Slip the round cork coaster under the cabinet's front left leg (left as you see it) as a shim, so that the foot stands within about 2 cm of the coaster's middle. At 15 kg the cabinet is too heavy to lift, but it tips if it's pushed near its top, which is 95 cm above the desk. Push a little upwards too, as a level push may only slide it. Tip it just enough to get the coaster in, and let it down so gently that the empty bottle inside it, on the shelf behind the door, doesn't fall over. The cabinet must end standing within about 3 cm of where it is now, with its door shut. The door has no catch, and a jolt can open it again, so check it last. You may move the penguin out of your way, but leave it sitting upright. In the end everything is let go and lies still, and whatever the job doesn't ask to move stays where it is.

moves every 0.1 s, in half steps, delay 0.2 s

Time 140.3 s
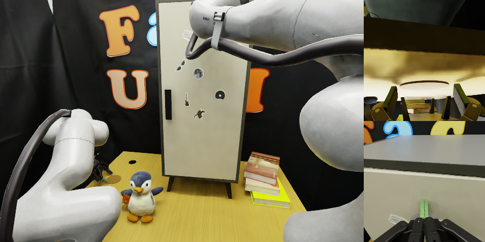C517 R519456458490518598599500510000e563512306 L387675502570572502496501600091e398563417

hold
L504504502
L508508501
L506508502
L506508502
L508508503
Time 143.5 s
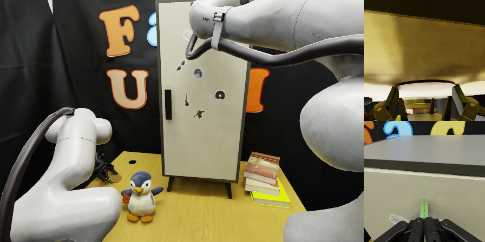C517 R519456458490518598599500510000e563512306 L395676503570571502496500600087e401561417

L502484496
L500492498
L500494500
L500494500
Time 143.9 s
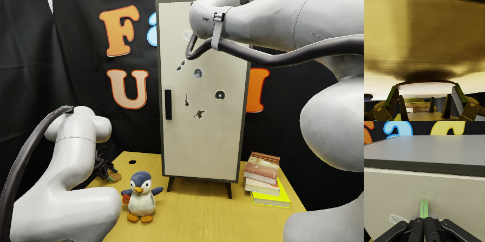C517 R519456458490518598599500510000e563512306 L395673503570571502496500600087e401559416

L500494500
L500494500
L500494500
hold
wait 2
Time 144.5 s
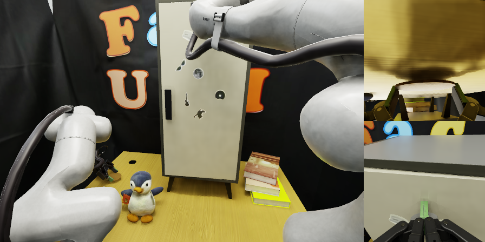C517 R519456458490518598599500510000e563512306 L395673503570571502496500600087e402559416

hold
L508500497500502500490
R500498502 L518500497500504500490
R500498504 L528500494500506500490
R500498506 L531500491500508500490
R501498508 L535500489502510500490
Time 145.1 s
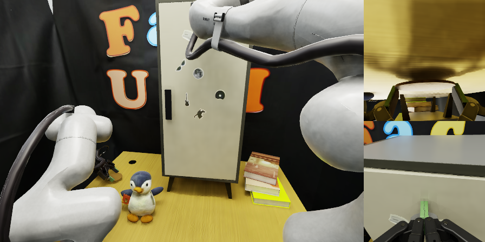C517 R519456458490518598599500510000e563512306 L397673503570571500498501600087e403558417

R501496508 L539500489502510500490
R498496506 L547500488500510502490
R498496506 L553502486500512502490
R498498506 L557500485500514500490
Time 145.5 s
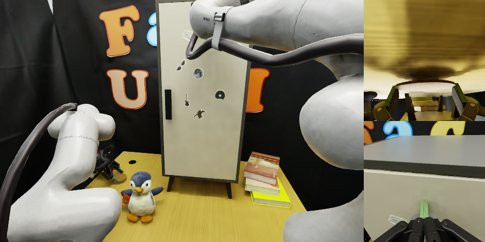C517 R519456459490518598599500510000e564512307 L405672501570571496506501600087e406556417

R501496508 L555502486502514500490
R501496508 L551500486502514500490
R501496508 L553500486500512500490
R501498508 L555500486500512500490
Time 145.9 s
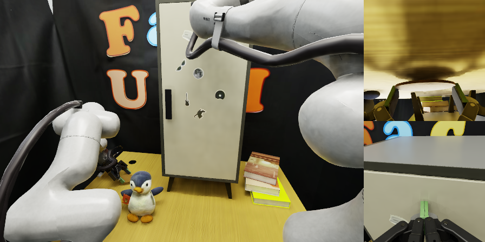C517 R519456459490517598599500510000e564511307 L417672498569571489516500599087e411554417

R501498508 L555502486500514502490
R503498510 L555502486502514502490
R503498512 L555500486502514500490
R503498514 L553500486500512500490
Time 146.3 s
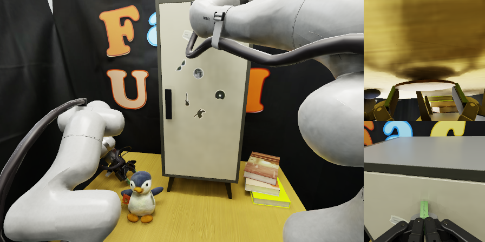C517 R519455459490518598599500510000e564511308 L429672495567572482526501597087e415552416

R503496514 L553500486500512500490
R505498516 L555500488500514500490
R505498518 L555502486502514500490
R506498520 L553502486502514502490
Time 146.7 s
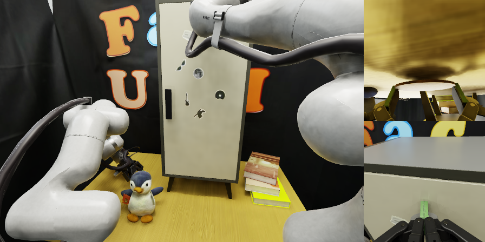C517 R519455459490518598599500510000e564511308 L440672492565571475535501594087e420551416

R508496521 L553500486500512502490
R508498523 L551500488500512500490
R500500500 L500500500500500500490
R500500500 L500500500500500500490
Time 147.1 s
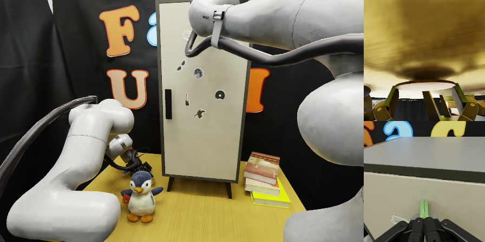C517 R518455459490518598600500510000e564511308 L452672489562572469544501590087e424550416

R502504496
R504508496 L520500496
R502506494 L504502504
R497502492 L494500500
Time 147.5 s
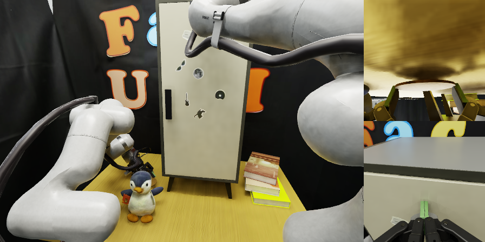C517 R518455459490518598600500510000e564511308 L453672488562572468545501589087e425550416

hold
hold
hold
hold
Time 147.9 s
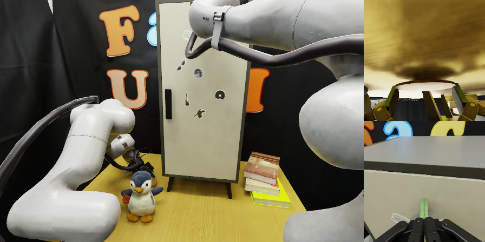C517 R519456458490517598600500510000e563512307 L453672488562572468545501589087e425550416

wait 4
R500500502 L508500499
R502500502 L514502497500504500490
R502498504 L522502494
R502498502 L524504494500506502490
R502498504 L528506494500506502490
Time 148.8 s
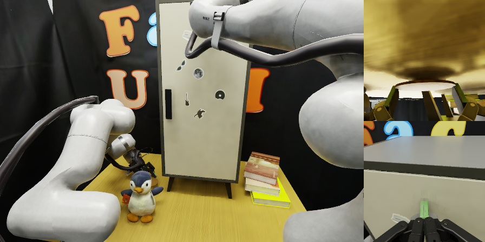C517 R518456458490518598599500510000e564512307 L455672488562572467546500589087e426550416

L530506494500508500490
R502498504 L526506494500506500490
L520506494500506500490
R500498504 L516504495
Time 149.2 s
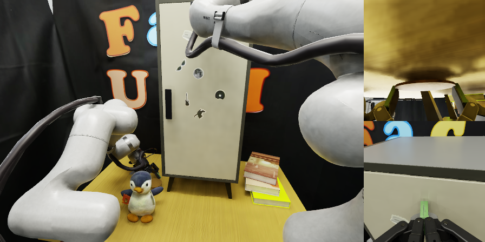C517 R519455459490518598599500510000e564511308 L461673486560572465550500586087e428550416

R500500504 L516506495
R502500504 L514506495
R502498504 L515506493
R504498504 L515506493
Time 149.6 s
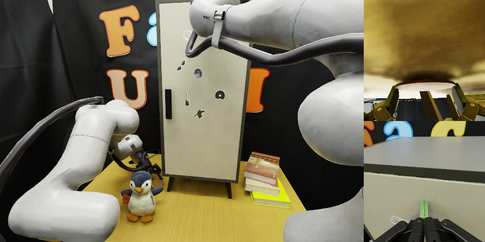C517 R519455459490518598599500510000e564511308 L464674485559572463552500585087e430550416

R504498506 L515506491
R504500506 L511504493
R505498508 L509502493
R505498508 L506502498
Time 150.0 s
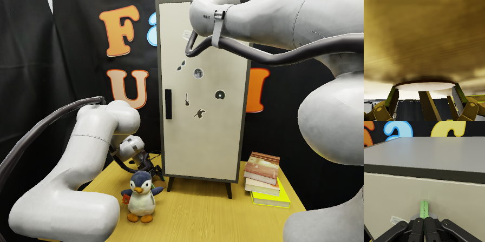C517 R519455459490518598599500510000e564511308 L467675484559572463552500585087e431550416

R507498509
R507500509
R507498511
R507498511
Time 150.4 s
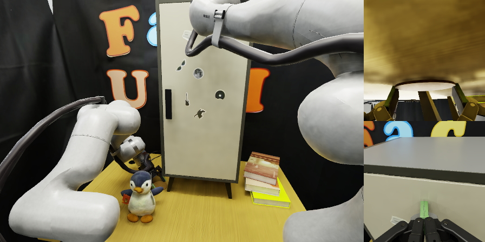C517 R519455459490518598599500510000e564511309 L468676483559572463552500585087e431550416

R509498513
R509498513
R509498515
R509498515
R511498517
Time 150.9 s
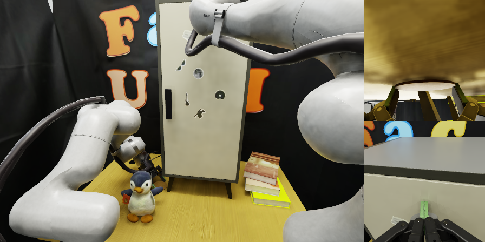C517 R519454459490518598599500510000e564511309 L468676483559572463552500585087e431550416

R512498519
R512498521
R512498521
R512498521
R512496523
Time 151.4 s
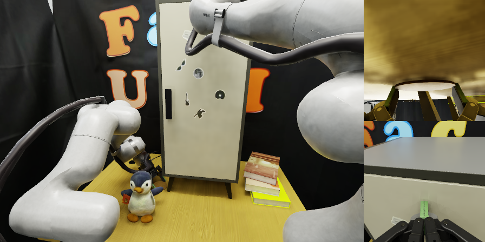C517 R519454460490518598599500510000e564511309 L468676483559572464552500585087e431550416

R512496523
R514496525
R514496523
R514496523
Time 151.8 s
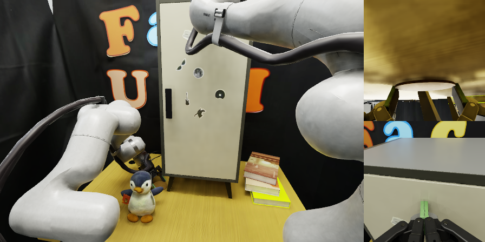C517 R519454461490518598599500511000e564511311 L468676483559572464552500585087e431550416

R514496525
R514496525
R514496523
R514496523
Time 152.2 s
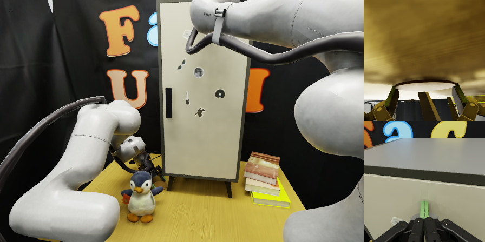C517 R519453463490518598599500511000e565511313 L468676483559572464552500585087e431550416

R514496521
R514496523
R514496523
R514496523
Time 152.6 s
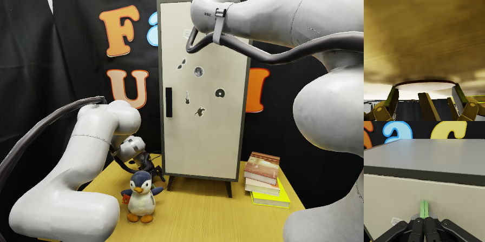C517 R519452464490518598599500511000e565510315 L468676483559572463552500585087e431550416

R514496523
R514498519
R513498515
R513500513
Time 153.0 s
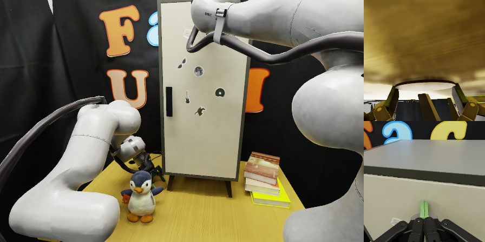C517 R519452466489518598599500511000e566510316 L468676483559572463552500585087e431550416

R513500513
R513500513
R513500513
R513500513
R513500513
R513500513 L509500493
R513500513 L517500487
R513500513 L525500482
R513500513 L523500482
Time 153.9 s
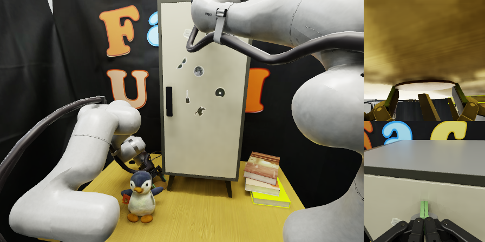C517 R519452466489518598599500511000e566510317 L469676482559572463552500585087e432549416

R513500513 L521500482
R513500513 L521500482
R513500513 L523500484
R513500513 L523500484
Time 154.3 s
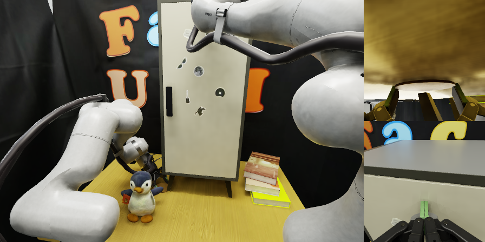C517 R519452466489518598599500511000e566510317 L474676479559572463552501585087e433547414

R513500513 L513500491
R513500513 L511500491
R513500513 L511498491
R513500513 L515500489
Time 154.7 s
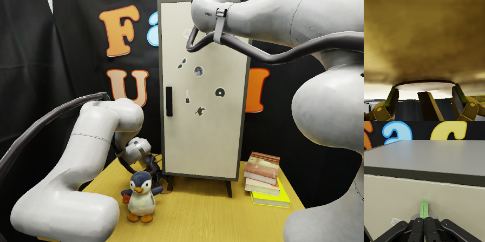C517 R519452466489518598599500511000e566510317 L478676476559572463552500585087e435546413

R513500513 L509500493
R513500513 L508500493
R513500513 L507500491
R513500513 L511500491
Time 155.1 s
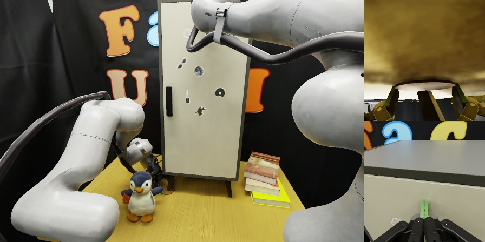C517 R519452466489518598599500511000e566510317 L480676475559572463552501585087e436545412

R513500513 L511500493
R513500513 L506500496
R513500513
R513500513
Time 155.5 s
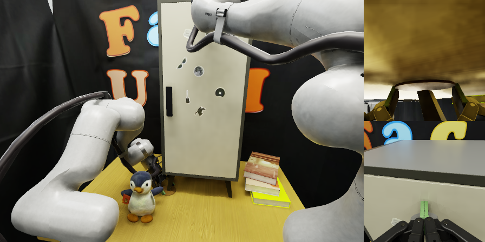C517 R519452466489518598599500511000e566510317 L482676473559572463552500585087e436544412

R513500513
R513500513
R513500513
R513500513
R513500513
R513500513
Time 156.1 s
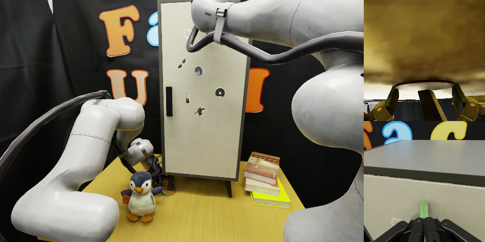C517 R519452466489518598599500511000e566510317 L482676473559572463552500585087e436544412

R513502509 L500500500500500500514
R510504505
R510506501
R510508499
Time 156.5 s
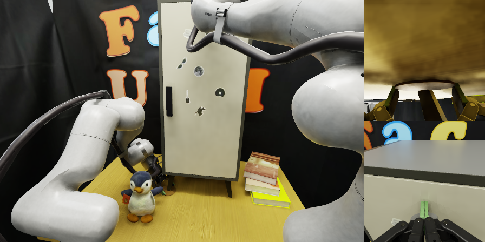C517 R519452465490518598599500511000e566510316 L482676473559572464552500585087e436544412

R510508501
R510508503
R510508505
R510508505
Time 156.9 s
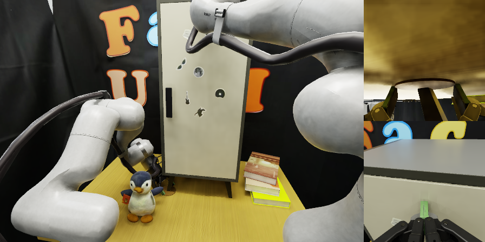C517 R519452463490518598599500510000e565511313 L482676473559572464552500585091e436544412

R511506507
R511506507
R511508507
R510508505
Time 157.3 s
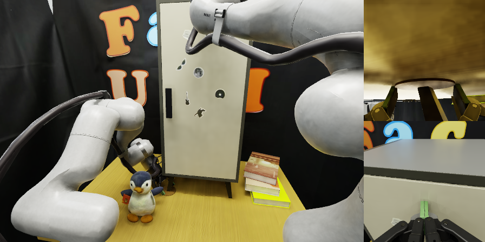C517 R519453462490518598599500511000e565511312 L482676473559572464552500585091e436544412

R508508503
R508510503
R508510501
R508510501
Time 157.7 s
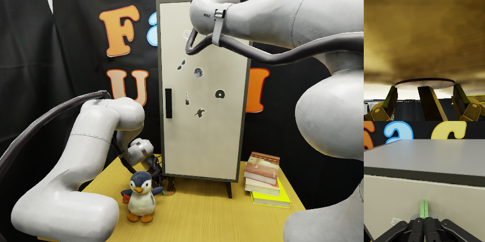C517 R519453461490517598599500511000e564511311 L482676473559572464552500585091e436544412

R506510500
R504508500
R504508498
R502506496
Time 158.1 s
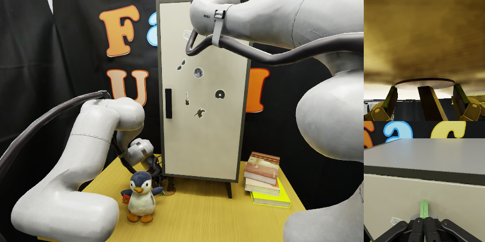C517 R519454461490517598599500510000e564511310 L482676473559572464552500585091e436544412

R502506496
R502504494
R502504494
R500504494
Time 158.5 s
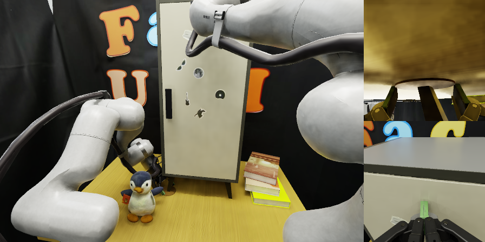C517 R519455460490518598599500510000e564511309 L482676473559572464552500585091e436544412

R500506494
R500504496
R500504494
R499502492
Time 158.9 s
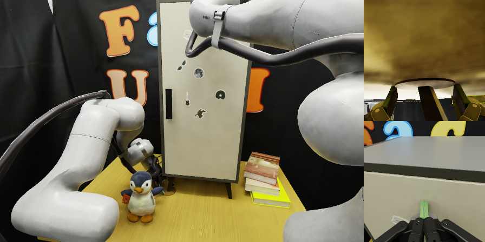C517 R519455459490518598599500510000e564511308 L482676473559572464552500585091e436544412

R499504492
R501504492
R498504478 L485496509
R495502462 L469494518
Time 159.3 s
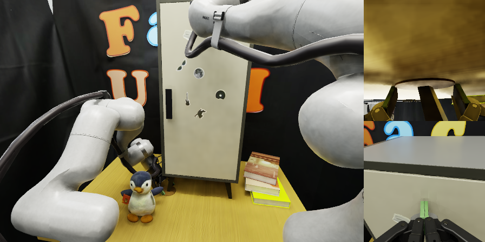C517 R518456458490518598599500510000e563512306 L482676473559572464552500585091e436544412

R494504448 L458492525
R498508448 L458492525
R506514443498500500540 L460484527
R511520439498500500540 L458474527
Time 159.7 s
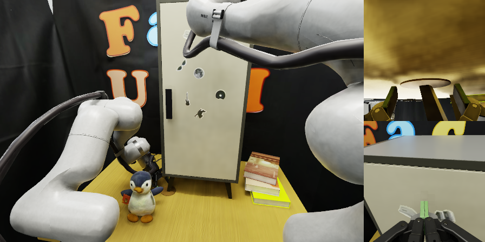C517 R517456451490517598599500510000e563513300 L475674477559572464552500586091e433545412

R517526432500500500540 L456462528
R517530436502500500540 L458460525
R516528445500500500540 L464462521
R512516469500500500540 L481480510
